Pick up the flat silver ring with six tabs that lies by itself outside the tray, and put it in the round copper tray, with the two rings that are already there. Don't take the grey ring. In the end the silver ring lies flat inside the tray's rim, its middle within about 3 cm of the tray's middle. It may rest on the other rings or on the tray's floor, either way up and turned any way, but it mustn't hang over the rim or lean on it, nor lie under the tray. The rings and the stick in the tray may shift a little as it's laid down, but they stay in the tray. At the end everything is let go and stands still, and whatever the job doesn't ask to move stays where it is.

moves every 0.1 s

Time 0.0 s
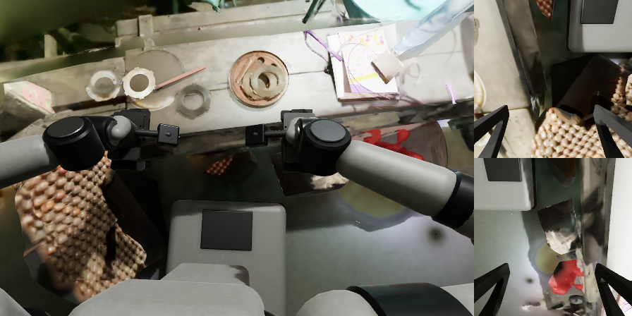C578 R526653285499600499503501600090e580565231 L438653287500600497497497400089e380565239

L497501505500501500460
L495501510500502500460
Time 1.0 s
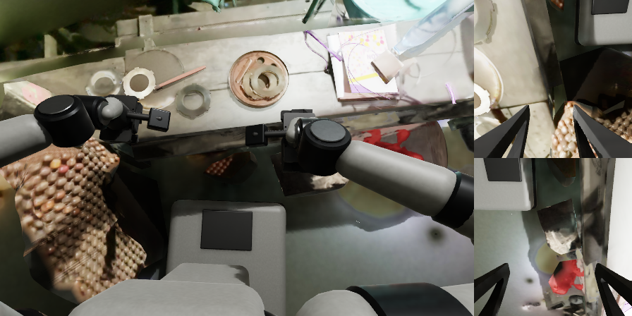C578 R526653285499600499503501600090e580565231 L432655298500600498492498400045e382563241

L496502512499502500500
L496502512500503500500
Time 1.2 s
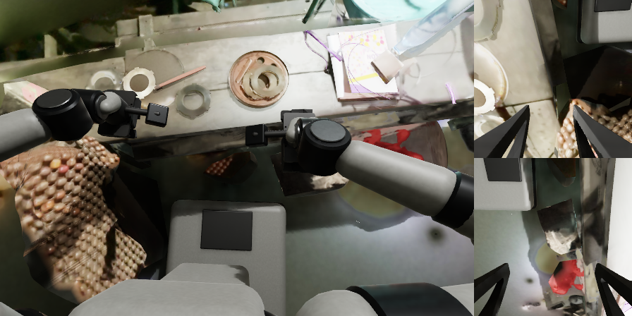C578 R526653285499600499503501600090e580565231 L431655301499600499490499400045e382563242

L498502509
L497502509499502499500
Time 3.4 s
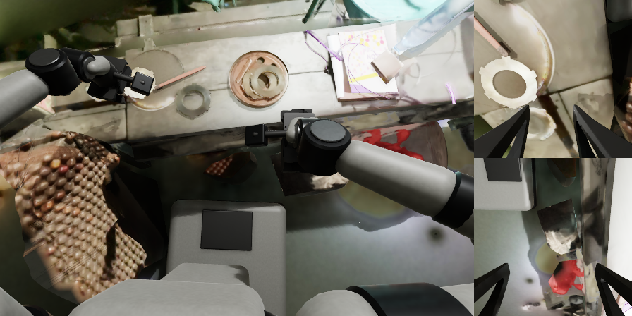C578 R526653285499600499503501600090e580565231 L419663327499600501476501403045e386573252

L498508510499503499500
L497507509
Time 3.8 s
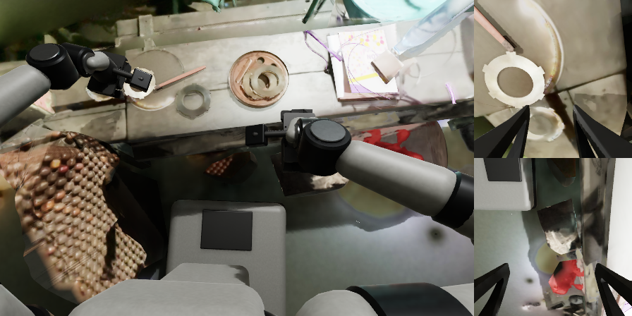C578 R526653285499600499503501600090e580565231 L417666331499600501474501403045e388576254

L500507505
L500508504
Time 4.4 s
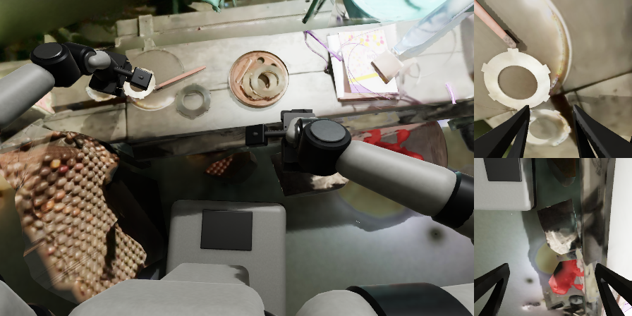C578 R526653285499600499503501600090e580565231 L415669334499600501473500404045e389579256

L501504503
L502504503
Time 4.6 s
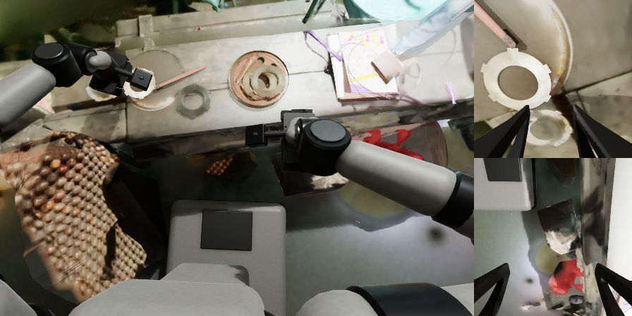C578 R526653285499600499503501600090e580565231 L415670334499600501472500404045e390580256

L501504503
L501504503
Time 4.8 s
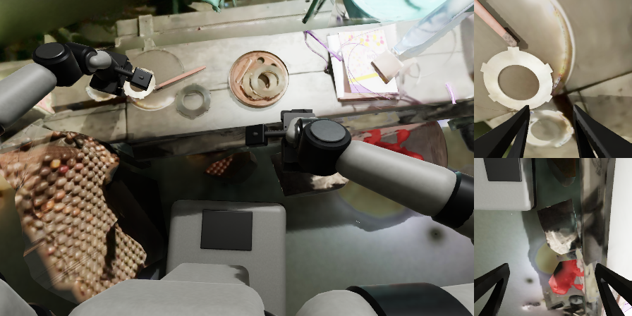C578 R526653285499600499503501600090e580565231 L415671335499600501472500404045e390580256

L501504503
L502504504
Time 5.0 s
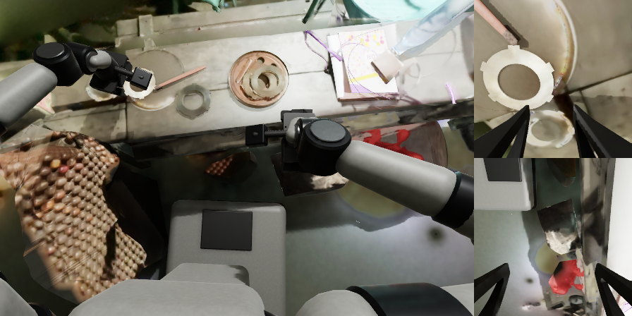C578 R526653285499600499503501600090e580565231 L414672336499600501472500404045e391581257

L502504503
L502504503
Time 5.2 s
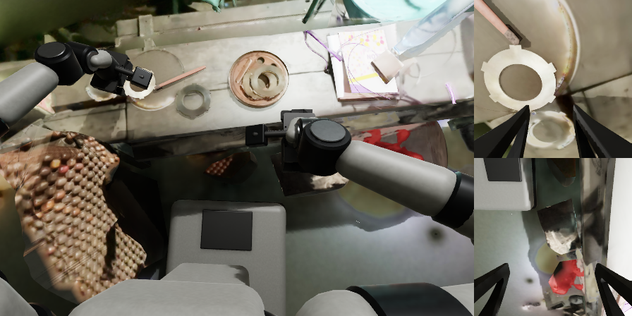C578 R526653285499600499503501600090e580565231 L414672336499600501472500404045e391582257

L501504503
L501504503
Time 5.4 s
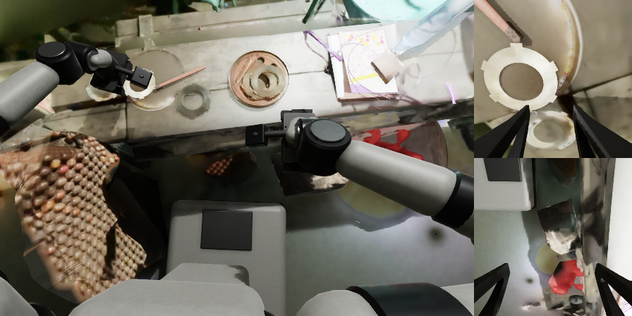C578 R526653285499600499503501600090e580565231 L414673337499600501472500404045e391582258

L502504502
L503502501
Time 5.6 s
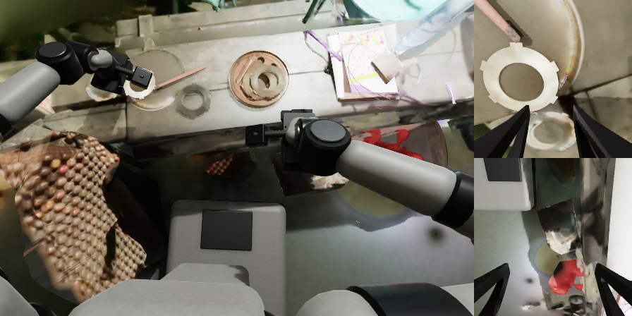C578 R526653285499600499503501600090e580565231 L414674337499600501472500404045e392583258

L503500500
L503500500
L502500500
L502500500
L503500500
L502500501
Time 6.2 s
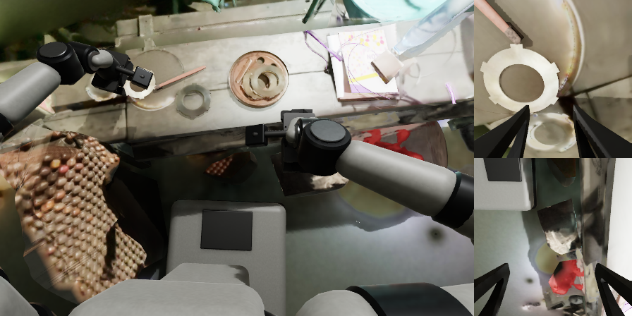C578 R526653285499600499503501600090e580565231 L414674337499600501472500404045e392583258

hold
hold
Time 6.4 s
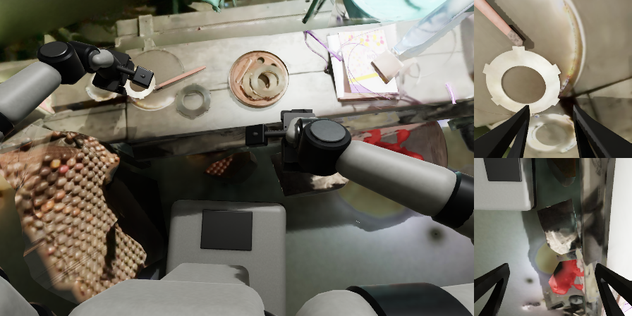C578 R526653285499600499503501600090e580565231 L415674338499600501472501404045e392583258

hold
hold
L500505500
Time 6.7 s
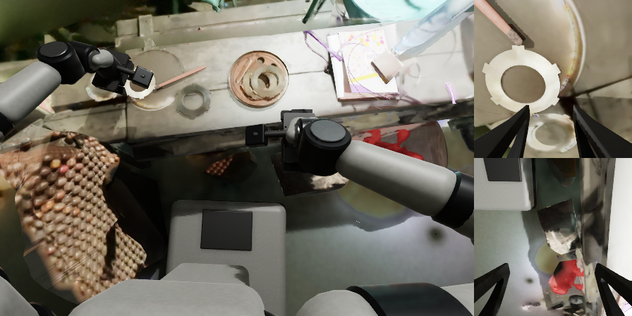C578 R526653285499600499503501600090e580565231 L414674338499600501472500404045e392583258

L501509500
L501511499
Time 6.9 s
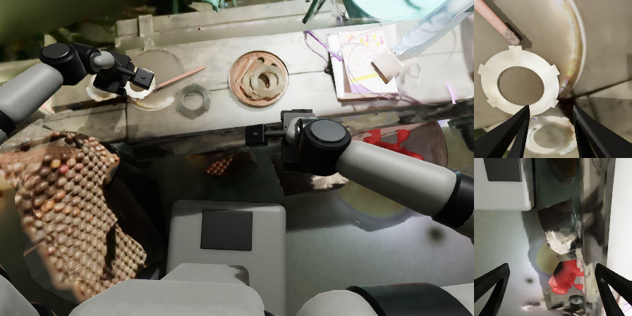C578 R526653285499600499503501600090e580565231 L414676337499600500472500404045e393584259

L502510500
L501508501
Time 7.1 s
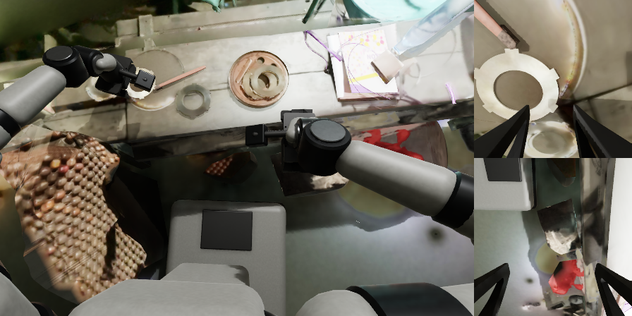C578 R526653285499600499503501600090e580565231 L414678337499600500472500404045e393585259

L501507501
L501506501
